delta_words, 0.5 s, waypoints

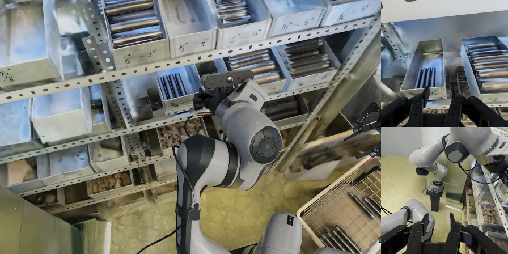R 389 675 311, -76 58 -29, -40 -8 91, 45. L 54 736 514, -25 59 77, 97 8 25, 45. Camera 1182, 0 88 48, 100 0 0

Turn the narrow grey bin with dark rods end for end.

R right 0 open 1 L right 1 down 4 tipright 1 open 1
